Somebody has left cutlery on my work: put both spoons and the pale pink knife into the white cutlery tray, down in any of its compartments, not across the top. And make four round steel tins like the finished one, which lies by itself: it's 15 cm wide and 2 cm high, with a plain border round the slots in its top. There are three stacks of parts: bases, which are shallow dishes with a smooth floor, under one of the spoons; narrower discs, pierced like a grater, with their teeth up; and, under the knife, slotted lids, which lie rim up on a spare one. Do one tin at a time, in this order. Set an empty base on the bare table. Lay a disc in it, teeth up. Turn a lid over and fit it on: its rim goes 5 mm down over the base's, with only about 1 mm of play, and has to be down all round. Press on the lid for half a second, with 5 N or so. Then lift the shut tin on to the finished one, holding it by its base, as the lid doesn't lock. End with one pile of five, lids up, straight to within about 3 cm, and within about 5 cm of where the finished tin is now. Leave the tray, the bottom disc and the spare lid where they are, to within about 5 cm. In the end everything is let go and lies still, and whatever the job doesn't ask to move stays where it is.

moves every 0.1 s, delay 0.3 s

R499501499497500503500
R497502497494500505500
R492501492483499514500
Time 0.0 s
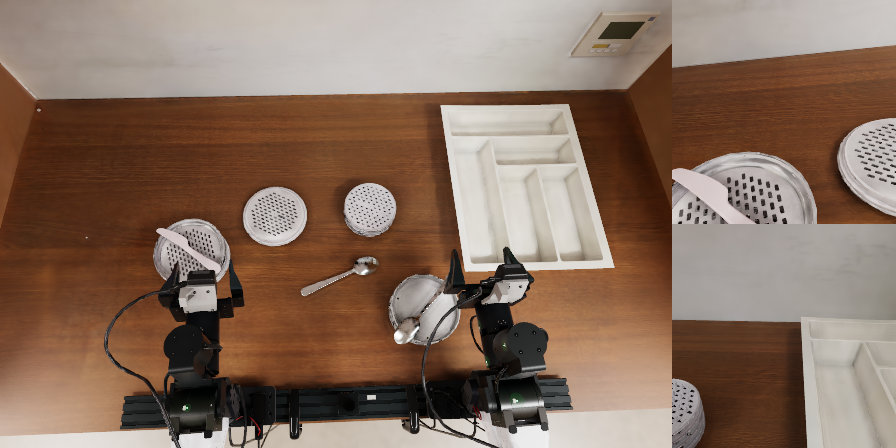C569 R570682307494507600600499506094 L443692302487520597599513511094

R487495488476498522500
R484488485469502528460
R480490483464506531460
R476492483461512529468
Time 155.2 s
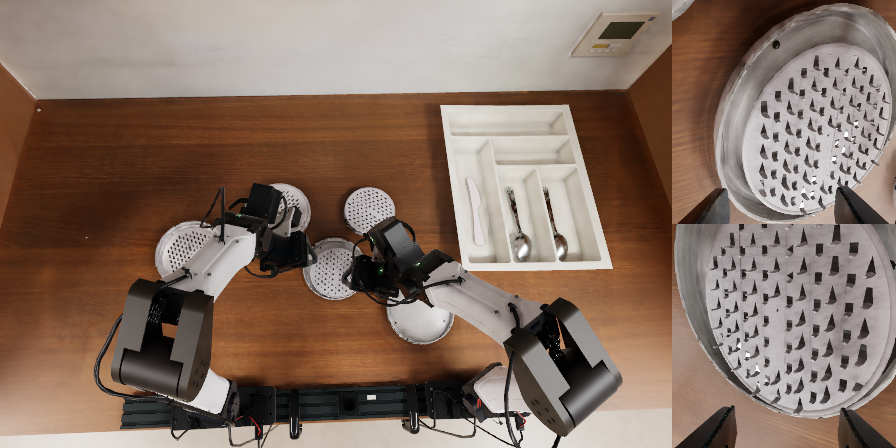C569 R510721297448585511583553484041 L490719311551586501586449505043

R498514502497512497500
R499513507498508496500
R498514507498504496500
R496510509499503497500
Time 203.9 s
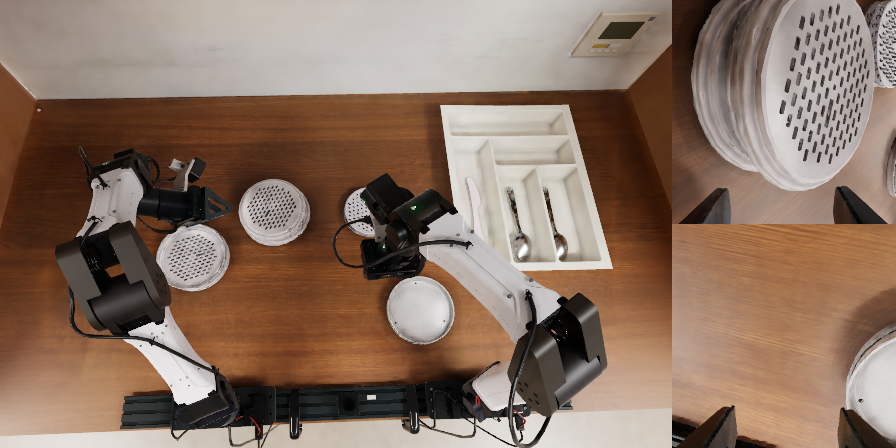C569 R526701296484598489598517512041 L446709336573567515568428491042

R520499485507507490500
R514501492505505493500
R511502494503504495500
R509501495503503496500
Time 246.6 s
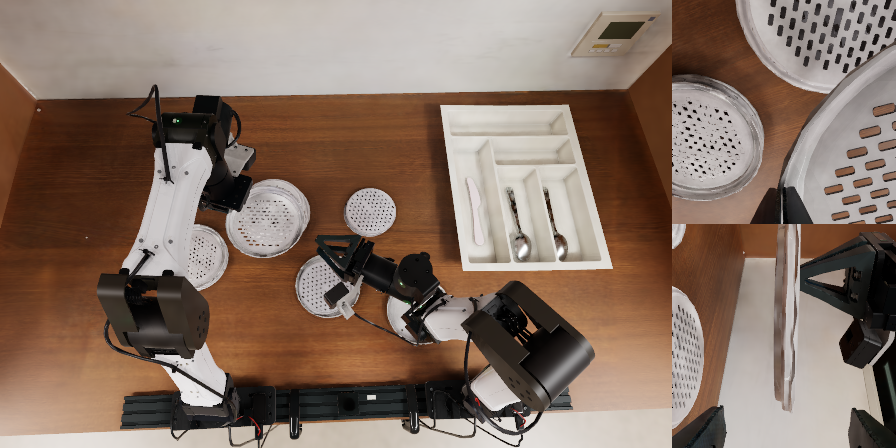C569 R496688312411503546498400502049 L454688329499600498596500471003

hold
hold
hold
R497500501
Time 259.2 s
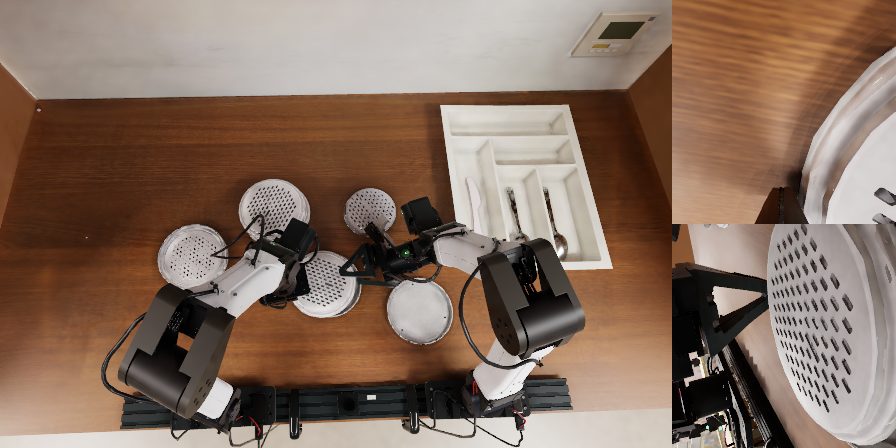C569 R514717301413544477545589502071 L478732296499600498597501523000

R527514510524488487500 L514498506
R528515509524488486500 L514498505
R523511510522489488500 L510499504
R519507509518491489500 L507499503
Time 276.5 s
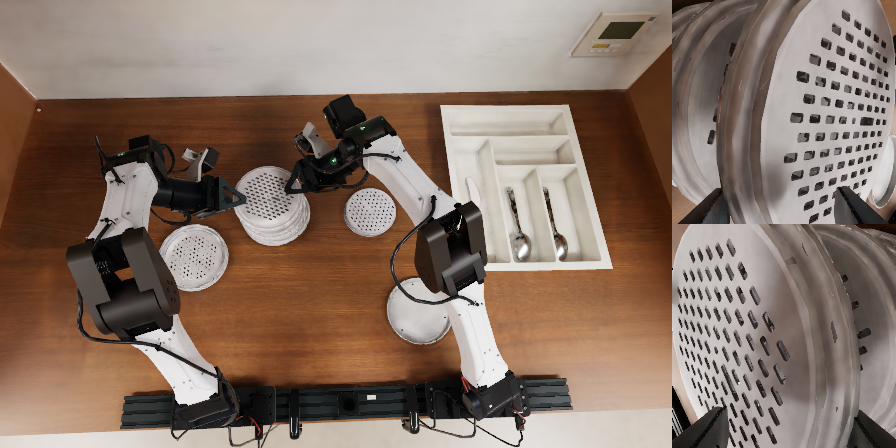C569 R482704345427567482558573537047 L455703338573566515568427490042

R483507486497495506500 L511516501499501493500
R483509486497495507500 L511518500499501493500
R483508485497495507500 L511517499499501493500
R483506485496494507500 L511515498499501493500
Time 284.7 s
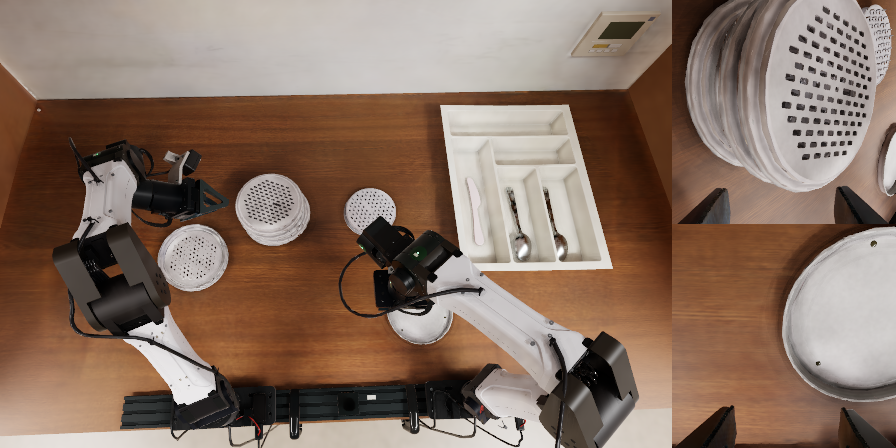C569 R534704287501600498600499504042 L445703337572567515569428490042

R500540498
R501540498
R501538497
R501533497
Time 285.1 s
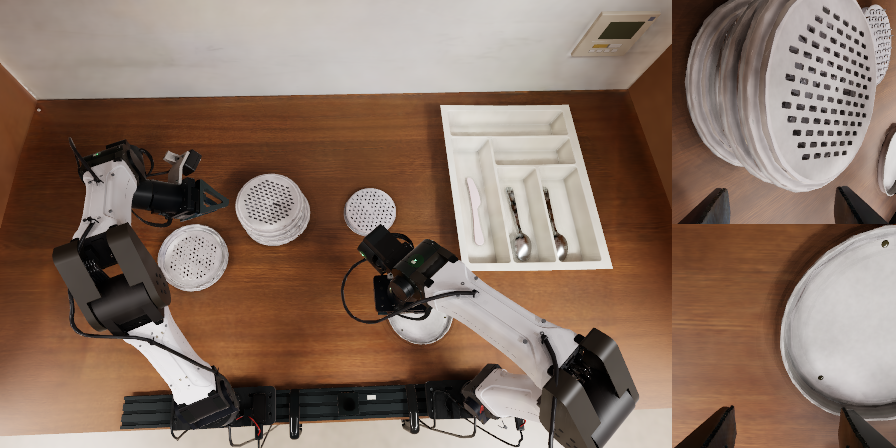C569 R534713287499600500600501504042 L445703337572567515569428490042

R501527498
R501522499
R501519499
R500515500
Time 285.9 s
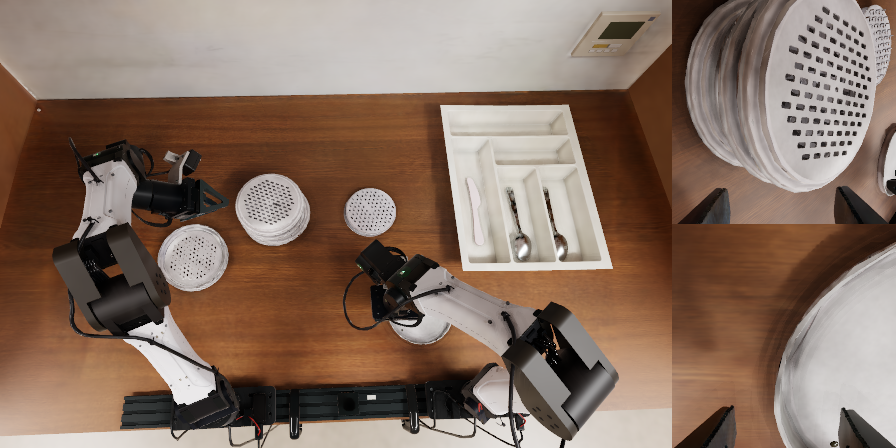C569 R534727286500600499600500504042 L445703337572567515569428490042

R501512499
R501510499
R500508500
R500507500
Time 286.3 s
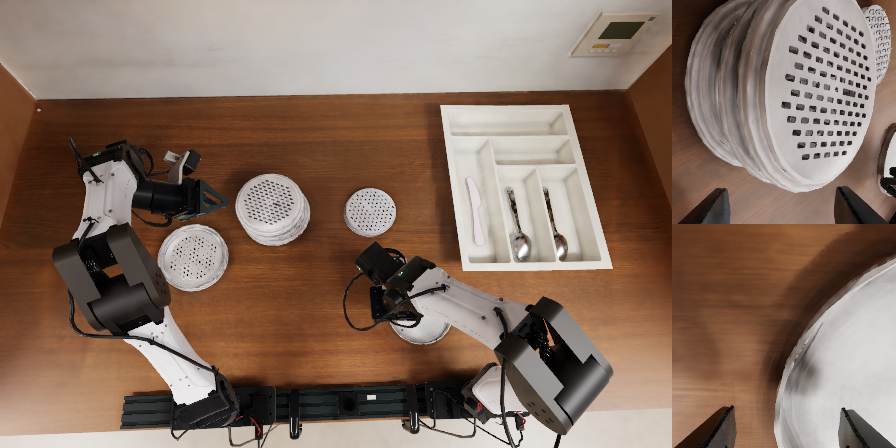C569 R534730286500600499600500504042 L445703337573567515569428490042

R500506500
R500506500
R500506500
R501504500
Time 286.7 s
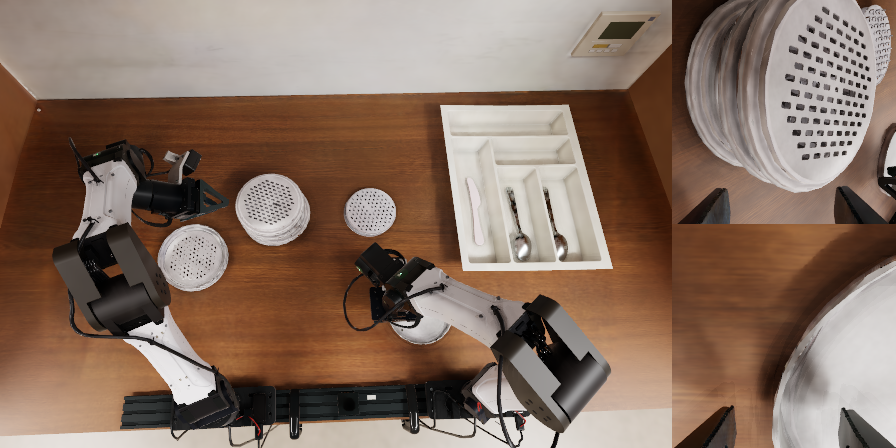C569 R534730286500600499600500504042 L445703337573567515569428490042

R500502500
hold
hold
hold
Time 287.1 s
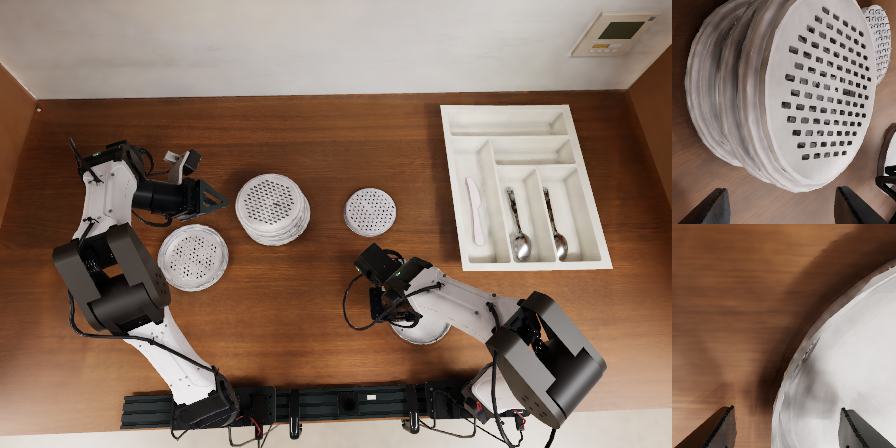C569 R534732286501600498600499504042 L445703337573567515569428490042

hold
R500500500500500501460
R500500500500500501460
R500500500500500501485
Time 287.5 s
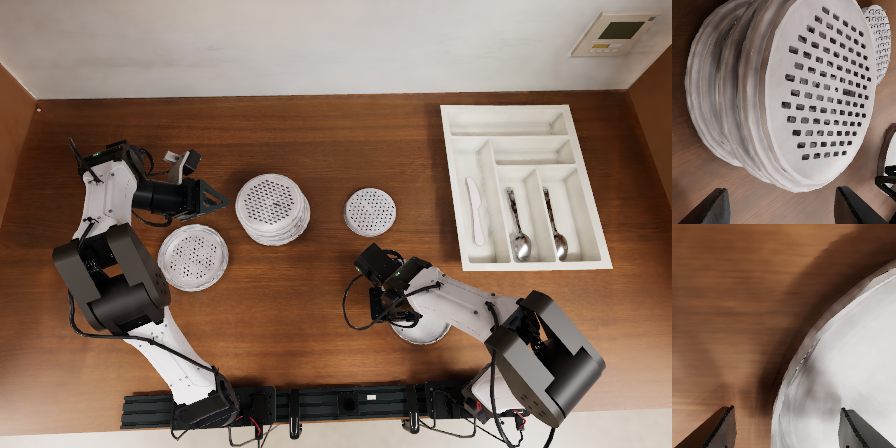C569 R534732286501600498600499504042 L445703337573567515569428490042

R501499499
hold
hold
R500495499
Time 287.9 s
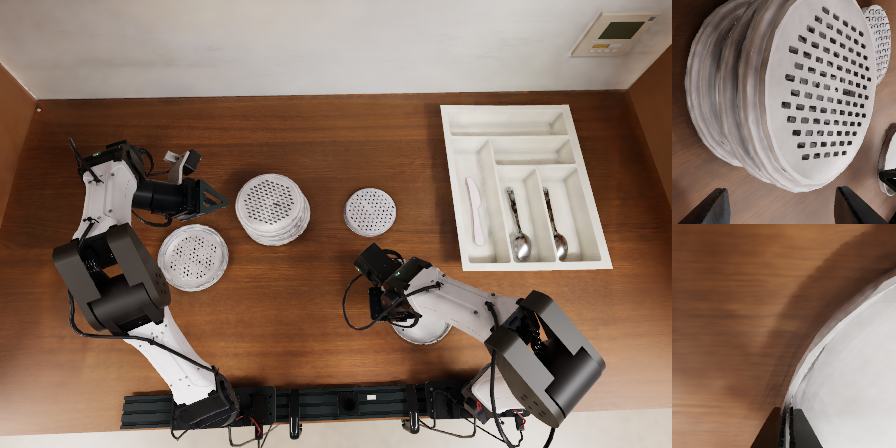C569 R534732286501600498600499504003 L445703337573567515569428490042

R500490499
R492484502
R482478506
R464479514503500503498
R452483518504501503498
R454490515502502502498
R457494512501503501498
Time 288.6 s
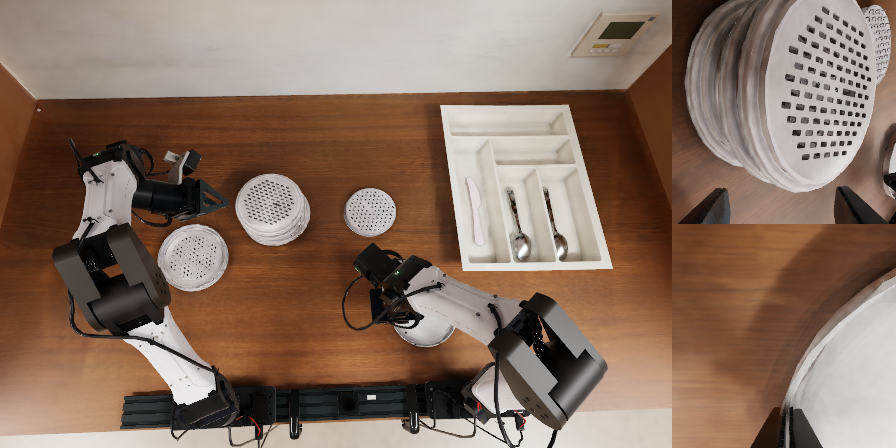C569 R532728286502600497600498505003 L445703337573567515569428490042

R455494512501503501498
R454494513501503501498
R453494513501503501498
R452494512501503501498
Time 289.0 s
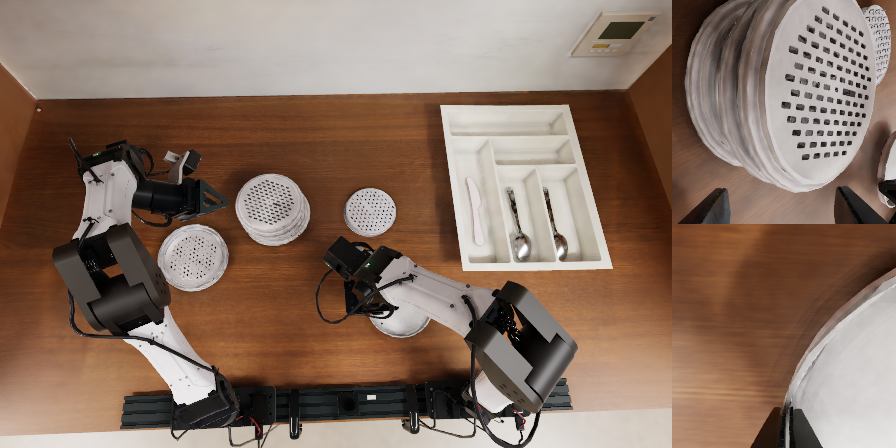C569 R518727290502600498600498506003 L445703337573567515569428490042

R463494509501502502498
R465495509501502502498
R467495508
R465496509
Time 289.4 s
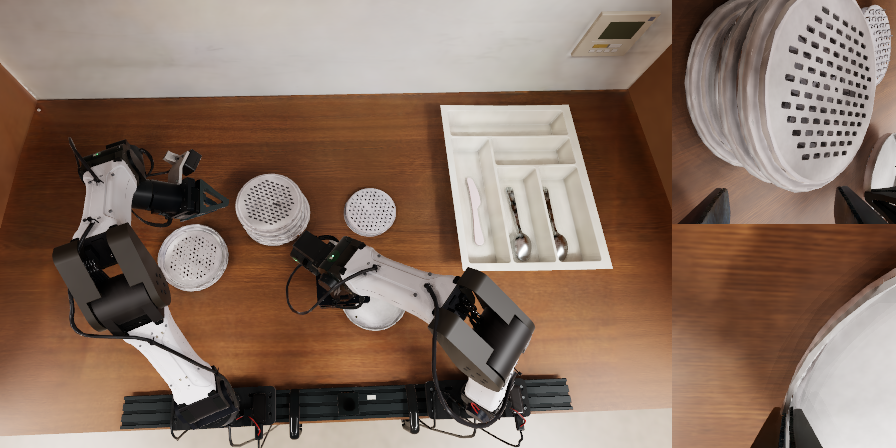C569 R505726293502600498600499506003 L445703337573567515569428490042

R470499506
R475501505
R479503504
R484501503
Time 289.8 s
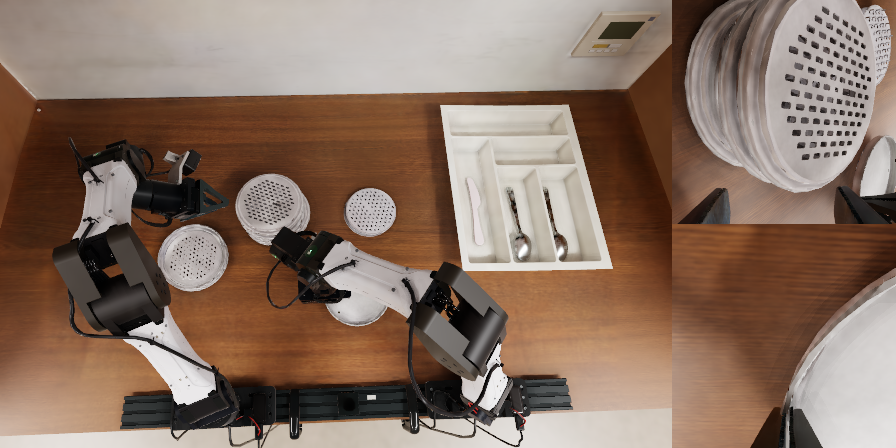C569 R497726295501600498600499505003 L445703337573567515569428490042

R487502502
R489503502
R490505502
R491506501
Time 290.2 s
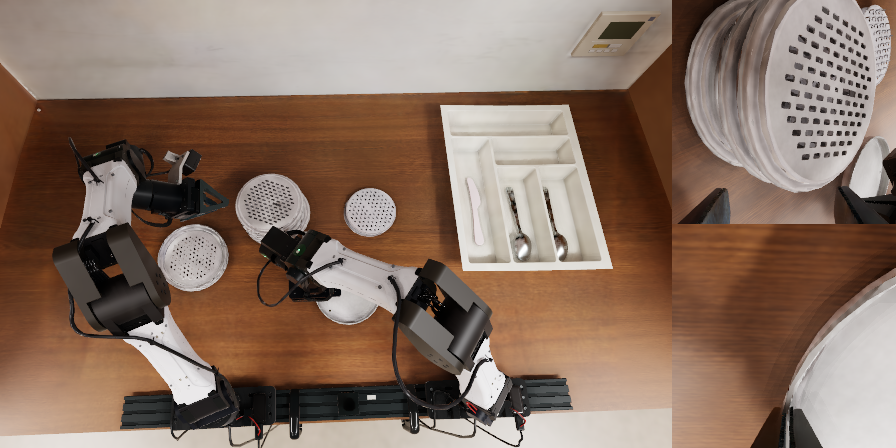C569 R494728296502600498600498505003 L445703337573567515569428490042

R490504502
R492504501
R492505500
R493504500
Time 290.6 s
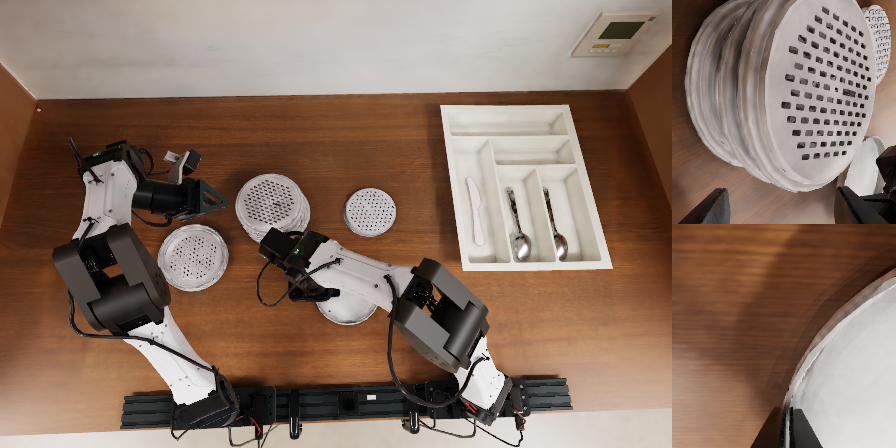C569 R494730296502600497600498505003 L445703337573567515569428490042

R494503499
R494503499
R494503499
R494503499
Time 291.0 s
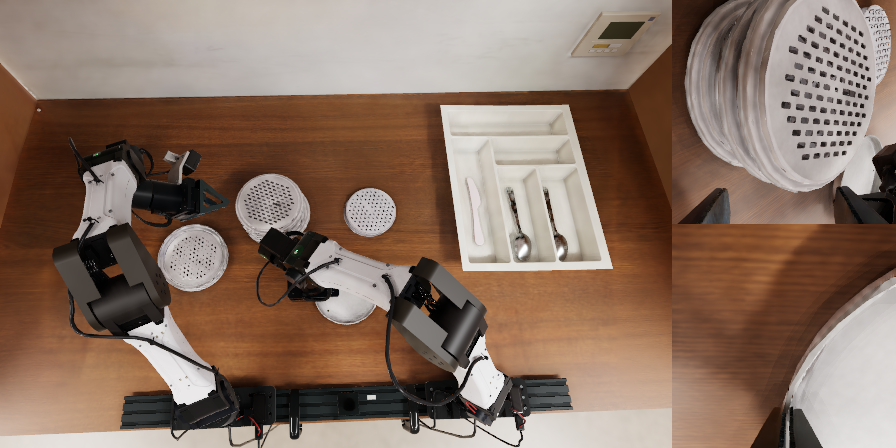C569 R493730296501600498600499505003 L445703337573567515569428490042

R494502499
R494500500
R495498502
R495497503
R497498502
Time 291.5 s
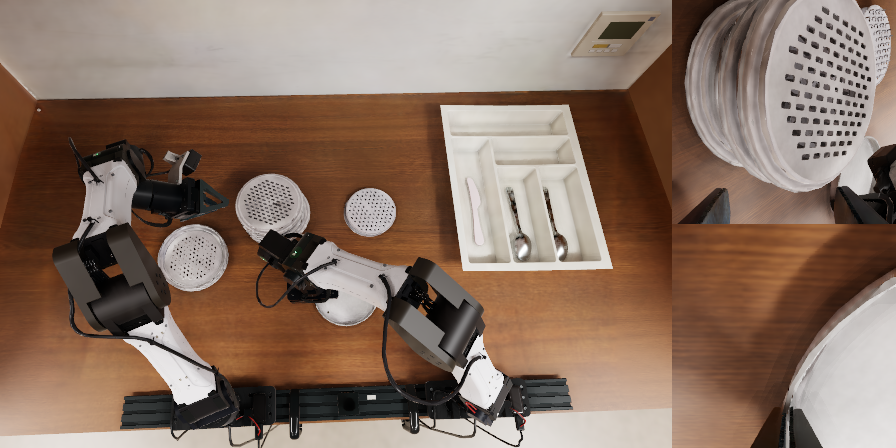C569 R493732295503600497600498504003 L445703337573567515569428490042

R498499501
hold
hold
hold
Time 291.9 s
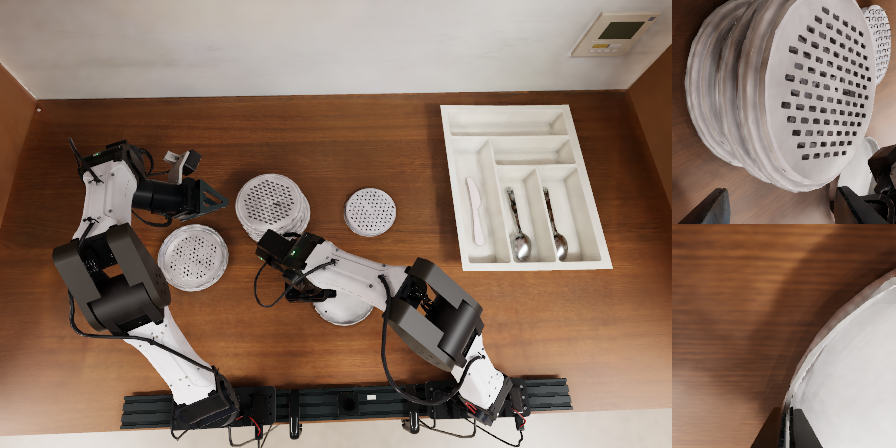C569 R492731296501600498600499504003 L445703337573567515569428490042

hold
R500499500500500500514
R500498500500500500513
R500495500500500500509 L506495500499501501500
R501491500 L512490501498501502500
R504483503 L527483504495502504500
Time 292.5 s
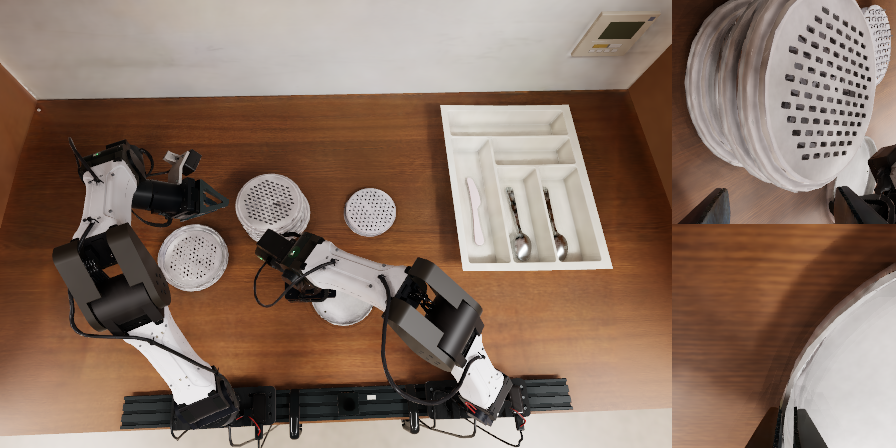C569 R492731296501600498600499504015 L445703337573567515569428490042

R508476506499500501500 L542478506493503507500
R518475519497500505500 L557481507491502510500
R525475530496500509500 L563486507489500512500
R537475544495500513526 L562493507488498513500
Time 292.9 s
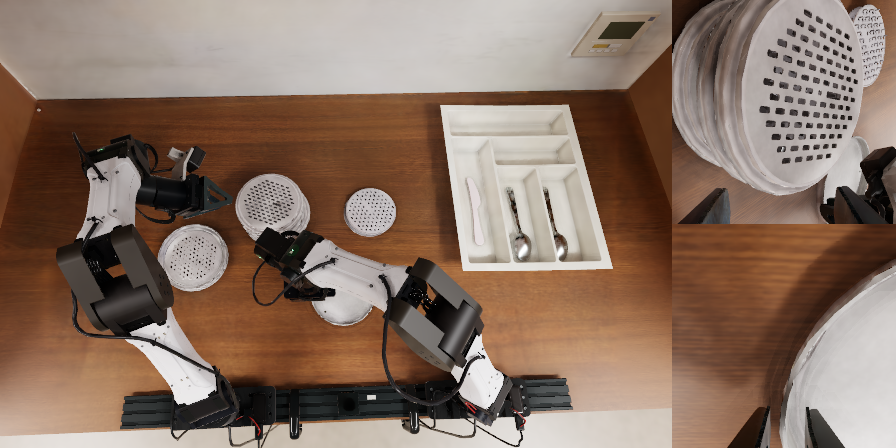C569 R492729296503600497600497504015 L452699338571569511570429491042

R545478545494498514526 L559499508489496513500
R550482544494496516512 L558504509490494514500
R552485543494494518500 L560508510491493514500
R550485541496493519500 L560515512492492513500
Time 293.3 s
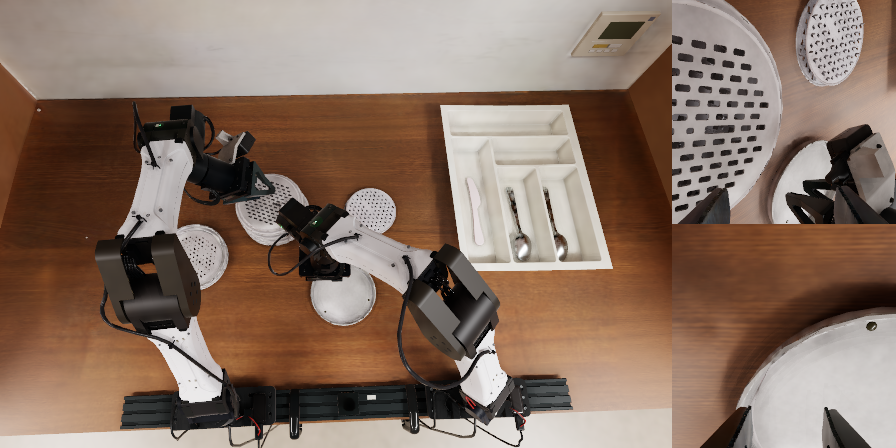C569 R502724309493599492600507498040 L475694340564576501576436492042

R546484540499493520500 L558525512491491513500
R539483541503493521500 L551537510491490513500
R537486541504494521500 L548542511493490512500
R534491535504494518500 L533546508494491510500
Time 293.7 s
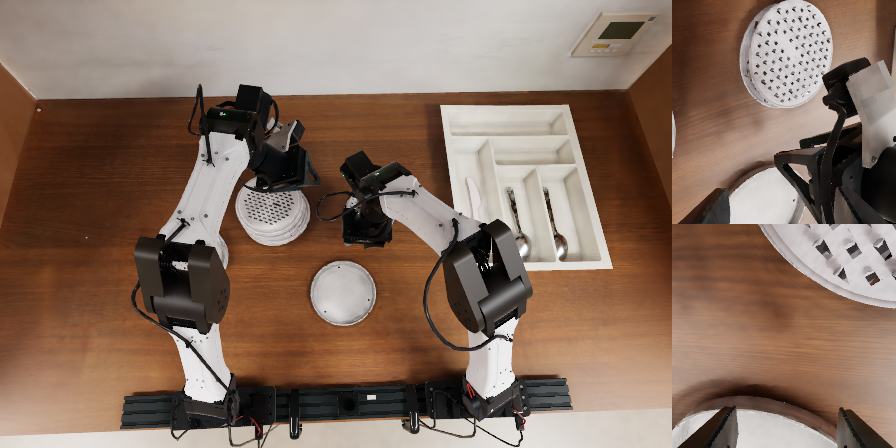C569 R520722325477596487597523495040 L497691343557582501582443494042

R531494530504494516500 L520550507495492508500
R525495525505495515500 L506555503495494507500
R522495524506496514500 L498564498493496507500
R517501517505496511500 L496566494492498507500
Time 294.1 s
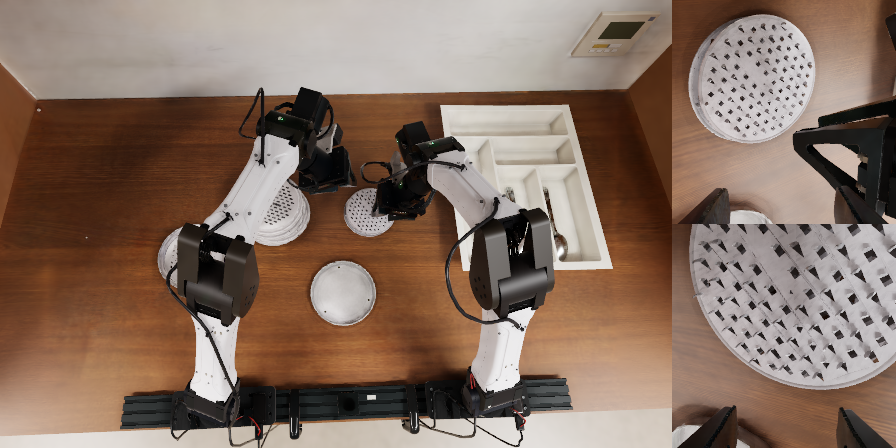C569 R533718339461592491592539497040 L513698347552585504585448499042

R512507511504497508500 L496563492492499507500
R506509505502497506500 L496552492493499506500
R503509501501498504500 L496544493494499506500
R503506499500498503500 L496536493495499505500
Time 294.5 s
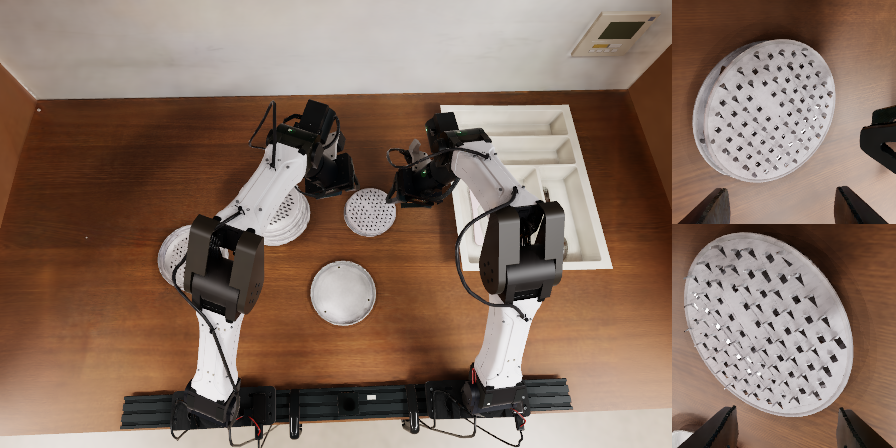C569 R539719346452588495588548500040 L513710348551586504586449502042

R504504498500499503500 L496532493495499505500
R504503497 L496529492494499505500
R505503497 L496527493495499505500
R505503496 L497527493495500505500
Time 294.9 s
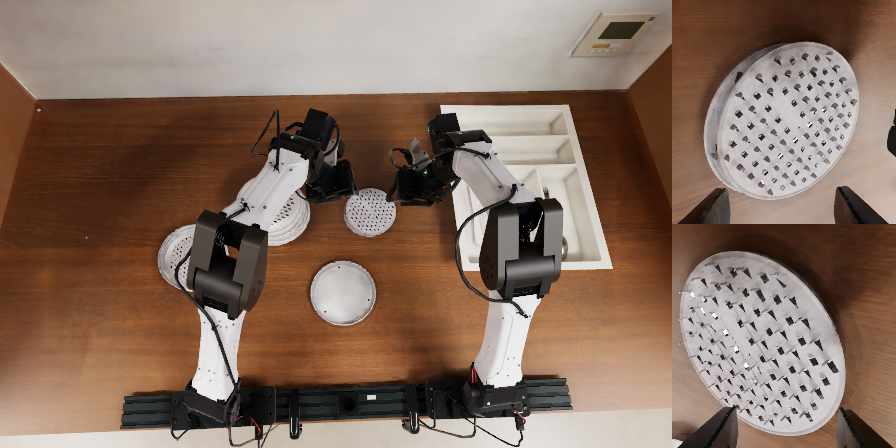C569 R538720347451587496587550502040 L513714348551586504586449503042

R505503496 L496527493495500505500
R504504496 L497524494495500505500
R502503496 L499515495497500503500
R501502497 L501506497
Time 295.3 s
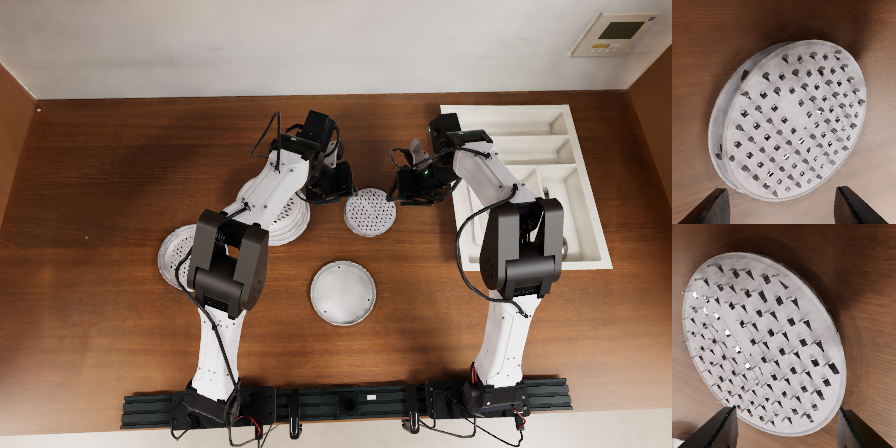C569 R539720347449586496586551502040 L512717347549587503587451504042

R500501498
hold
hold
hold
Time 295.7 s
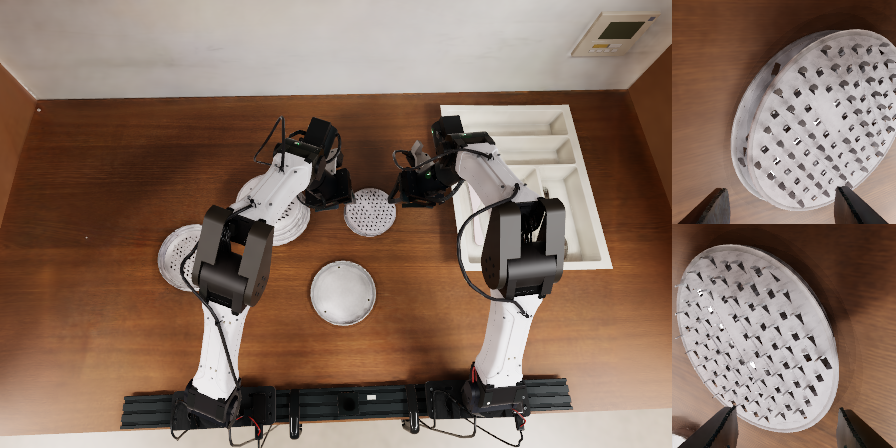C569 R539721346448586495586552502040 L512721346547588500588453506042

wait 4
R500503501 L500502500
R500506501 L501505500
R500511501 L501511499
R500515500 L502514498
R500516499 L502516497
R500512499 L501514496
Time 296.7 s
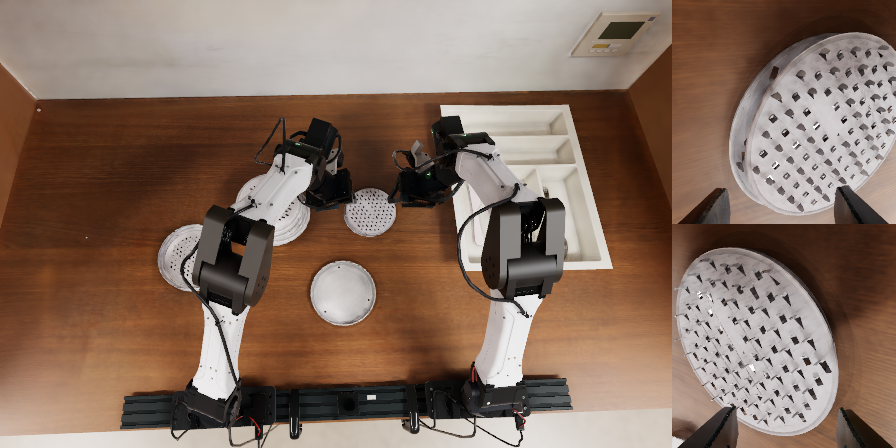C569 R539722347448586496585552503040 L512722346547588501588453505042

R499509499 L501513497
R499509500 L501512498
R498510499 L502513498
R498509498 L501512497
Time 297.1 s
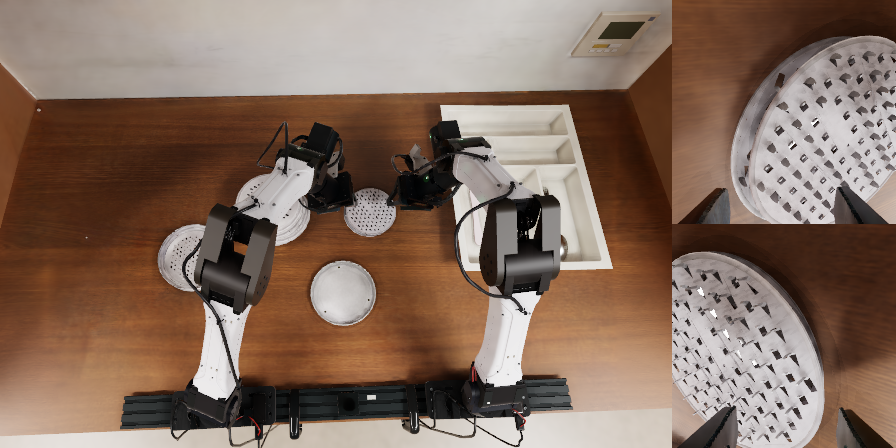C569 R539726347448586496585552503040 L513725346547588501588453505042

R498508498 L501511497
R497507499 L501510498
R497506499 L501508498
R497505498 L500507498
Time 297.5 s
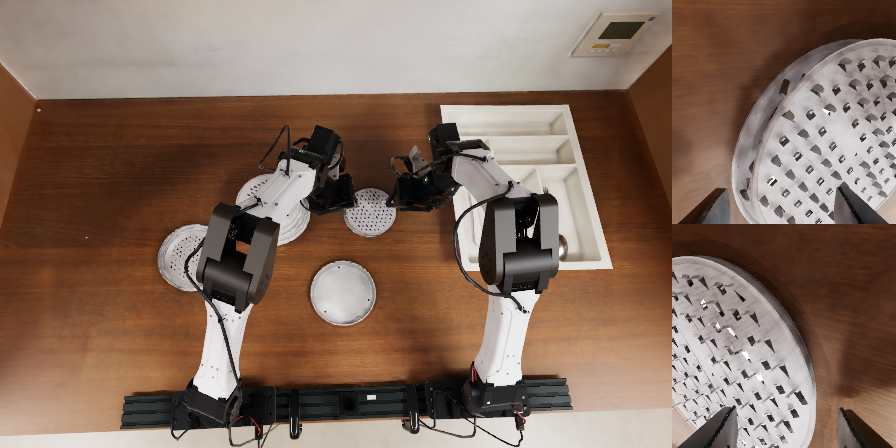C569 R539728347448586496585552503040 L513727346548588501588452505042

R497503498 L499506498
R497503498 L499506498
R497503499 L499506498
R497502499 L499506498
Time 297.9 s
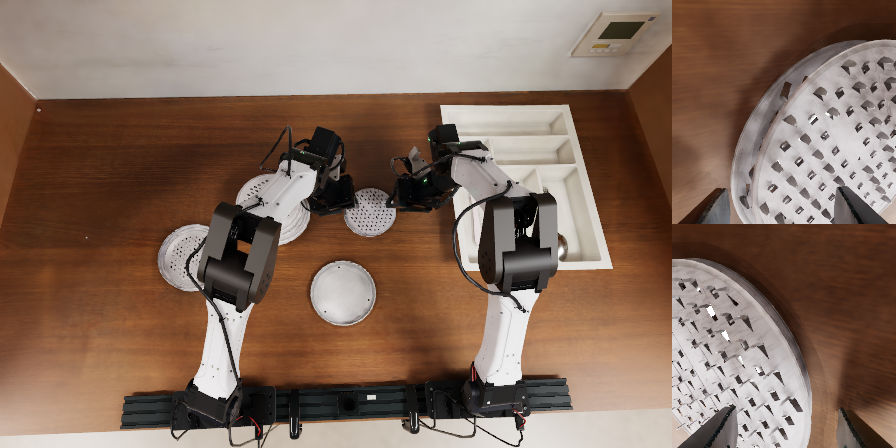C569 R539729347448586496585552503040 L514728346548588501588452505042

R498502499 L499505498
L499503499
hold
hold
hold
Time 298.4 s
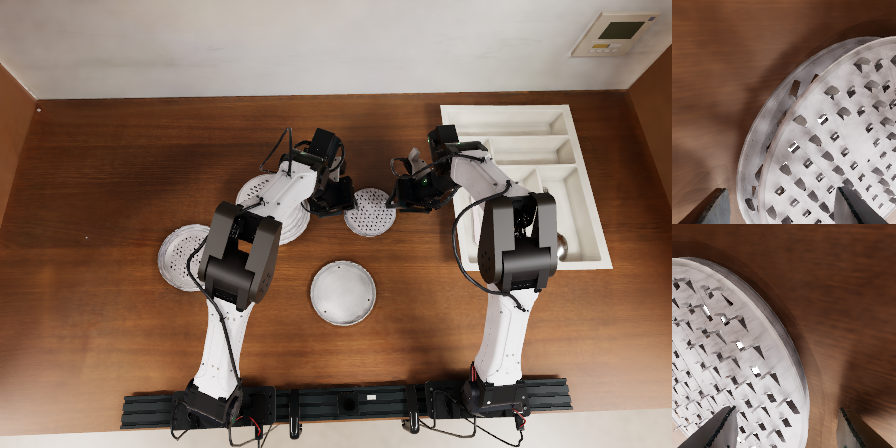C569 R539729347448586496586552502040 L513729345547588500588453506042

R499500500 L501500501
R497500500
R494500500 L504499501
R491500500 L506498501
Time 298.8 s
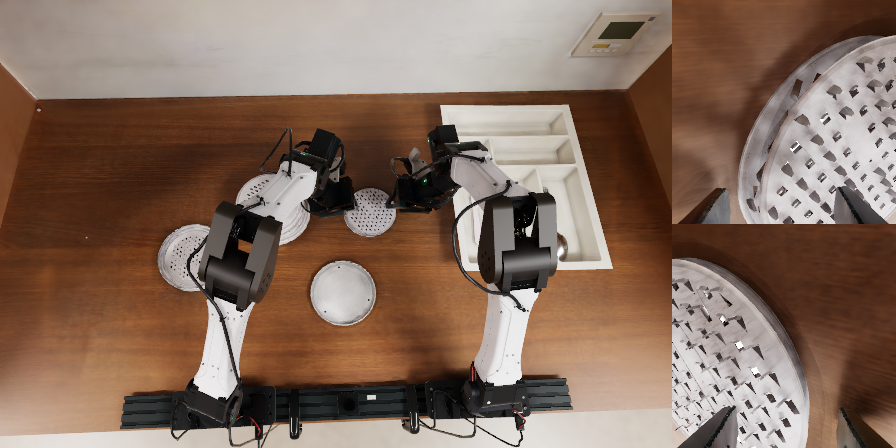C569 R539729347448586496586552502040 L513729345547588500588453506042

R489500499 L508497502
R488499499 L508497502
R491499499 L507497504
R491499499 L506496505
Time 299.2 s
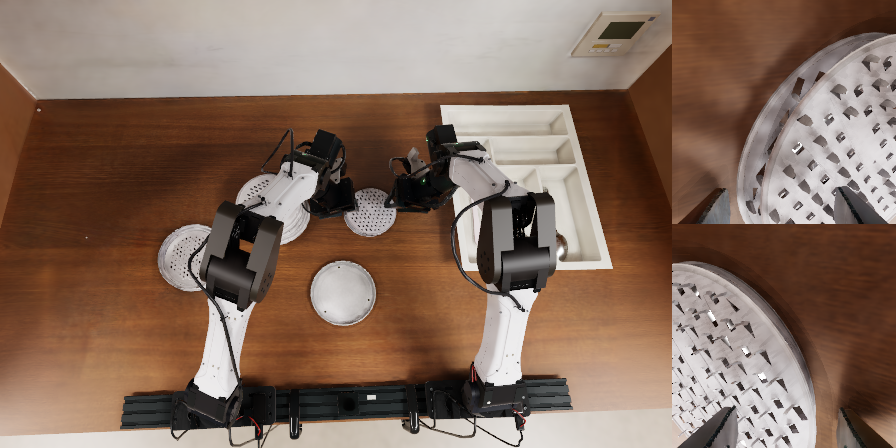C569 R538729347448585496586552501040 L514730345547588499588453506042

R489498499 L507496505
R489498499 L508496504
R489497498 L507495504
R490497499 L507495504
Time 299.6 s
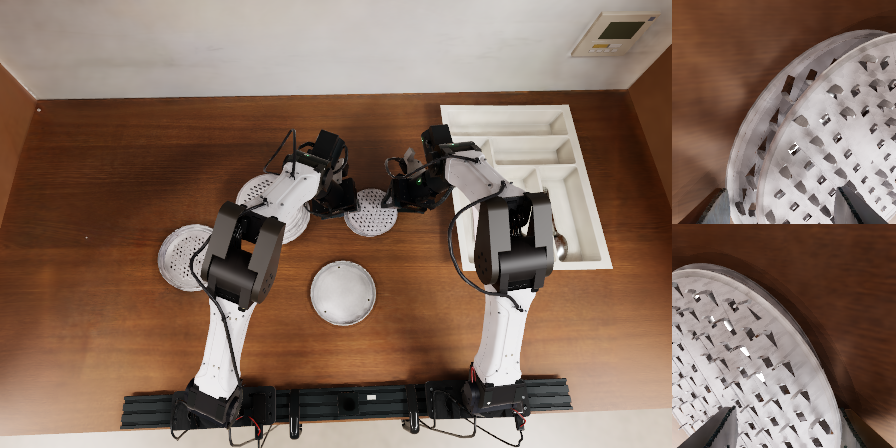C569 R536729347449586496586551501040 L515730345547588499588453506042

R491497500 L507495503
R491497499 L506495503
R491497499 L507495502
R492497499 L507495502
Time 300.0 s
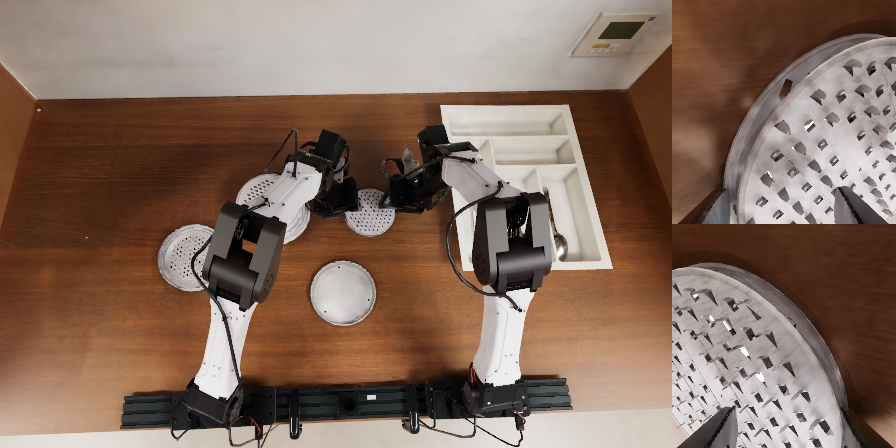C569 R535730347449586496586551500040 L515730345546589500588454506042

R492497499 L507495502
R491497499 L506496502
R492496499 L505497501
R493497499 L504498499
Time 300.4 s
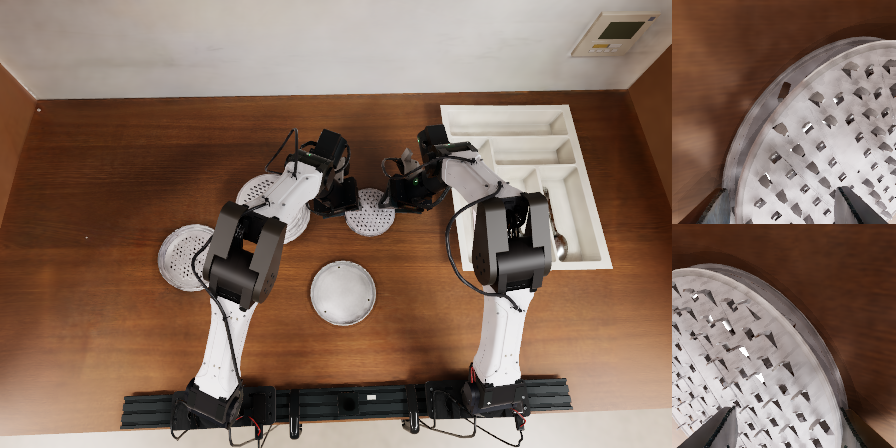C569 R535730347449586496586551500040 L516729346546589501589454506042

R493496499 L504498499
R493496499 L504498499
R493496499 L504498499
R493496499 L504499499
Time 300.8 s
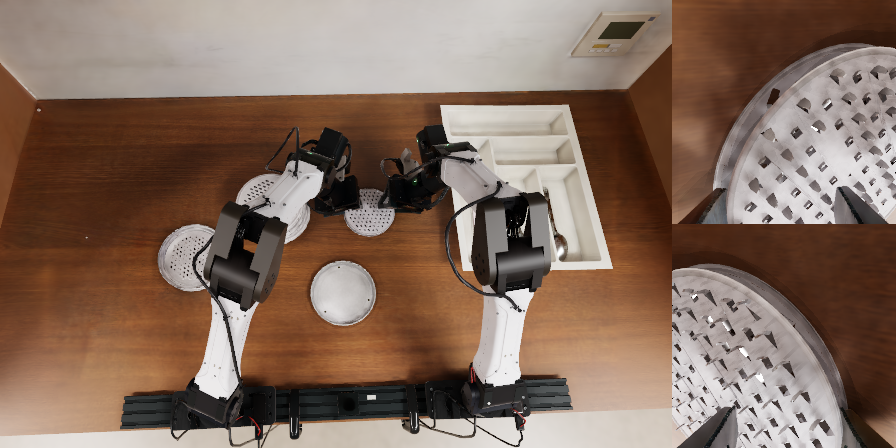C569 R535730347450586496586550500040 L516729346546589501589454506042

R493496499 L504498499
R493496499 L503498499
R493496499 L504498499
R493495499 L503497499
R493494499 L503496499
R493489499 L503492499
R493485499 L503487499
R493479500 L503482500
R493473502502498502500 L502478502
R493472505503499503500 L503476505503500498500
R493472506504499503500 L502476506504500498500
R492474506505499503500 L502479506504500498500
